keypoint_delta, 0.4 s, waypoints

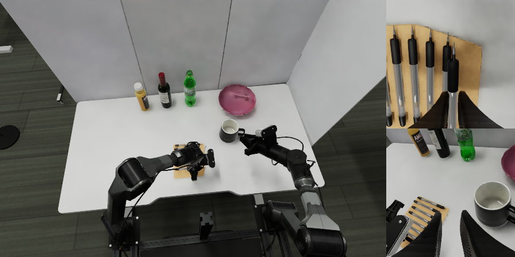R 189 820 415, -63 45 63, 77 31 55, 17. L -17 1011 363, -3 99 10, 8 10 -99, 8. Camera 1063, -1 87 49, 100 2 0

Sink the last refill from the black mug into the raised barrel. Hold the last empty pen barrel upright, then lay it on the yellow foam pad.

R503495502508497510502493504 L505510498489499499492503482
